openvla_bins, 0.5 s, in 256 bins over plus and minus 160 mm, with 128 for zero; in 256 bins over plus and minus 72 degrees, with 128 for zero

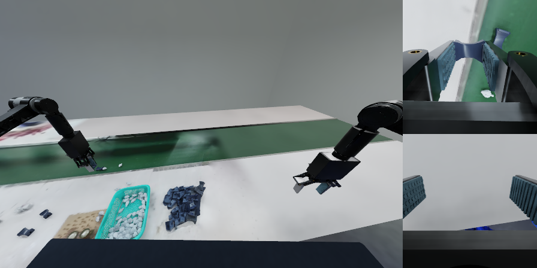R 448 244 479, 0 83 55, 100 3 -4, 84. L -603 181 622, -3 83 55, -36 -52 77, 29. Base. Camera 559, -1 -84 -54

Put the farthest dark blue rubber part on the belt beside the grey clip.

128 128 128 128 128 128 255 198 121 181 127 160 145 72 128 128 128
